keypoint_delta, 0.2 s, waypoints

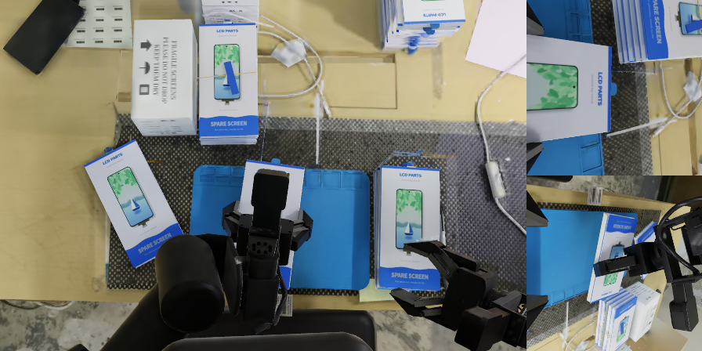R 205 886 45, -75 52 41, 23 -38 90, 65. L 9 964 143, 8 83 56, 99 0 -14, 95. Camera 1013, 0 98 20, 100 0 0

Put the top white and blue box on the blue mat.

R500501499500498504498501496 L535517498505501489522501507
